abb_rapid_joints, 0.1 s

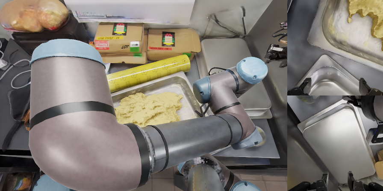R joints 51 -115 121 -124 -83 -13, 434 -431 338, 44 -20 -88, 41 91 0, 40. L joints 20 -60 88 -125 -87 -21, 370 -310 107, 9 -10 -99, 75 67 0, 88. Camera 81 2 769, 43 4 -90, 4 -100 -3
T_ROB_R: MoveAbsJ [50.6,-114.8,121.1,-124.0,-82.6,-13.0], vmax, fine, tool0;
T_ROB_R: g_MoveTo 39.7;
T_ROB_L: MoveAbsJ [19.7,-59.6,88.3,-125.4,-87.1,-21.4], vmax, fine, tool0;
T_ROB_L: g_MoveTo 87.6;

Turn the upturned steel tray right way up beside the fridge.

T_ROB_R: g_MoveTo 40.2;
T_ROB_L: MoveAbsJ [19.7,-58.9,89.1,-126.9,-87.2,-21.3], vmax, fine, tool0;
